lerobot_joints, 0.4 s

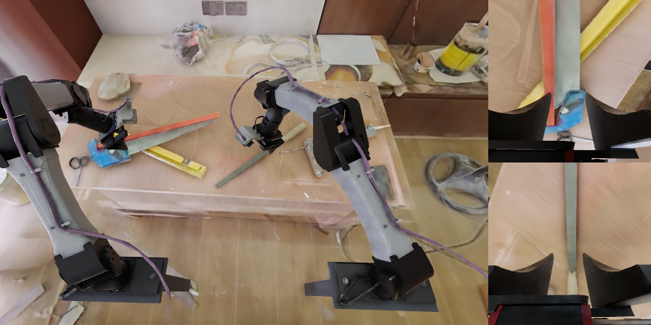R joints 27 161 138 -72 -21 -102, 433 -56 64, -25 28 -93, 79 62 -2, 52. L joints 24 139 100 -50 30 97, 436 449 92, 21 -45 -87, -95 -32 -7, 60. Camera -29 2 759, 49 2 -87, 2 -100 -1
{"right_j1.pos": 27.1, "right_j2.pos": 161.3, "right_j3.pos": 137.7, "right_j4.pos": -72.0, "right_j5.pos": -21.3, "right_j6.pos": -101.8, "right_grip.pos": 60, "left_j1.pos": 24.4, "left_j2.pos": 139.2, "left_j3.pos": 99.9, "left_j4.pos": -50.2, "left_j5.pos": 29.7, "left_j6.pos": 96.9, "left_grip.pos": 69}

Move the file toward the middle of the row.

{"right_j1.pos": 27.7, "right_j2.pos": 165.3, "right_j3.pos": 135.5, "right_j4.pos": -65.1, "right_j5.pos": -21.3, "right_j6.pos": -102.3, "right_grip.pos": 59, "left_j1.pos": 24.4, "left_j2.pos": 139.2, "left_j3.pos": 99.9, "left_j4.pos": -50.2, "left_j5.pos": 29.7, "left_j6.pos": 96.9, "left_grip.pos": 69}
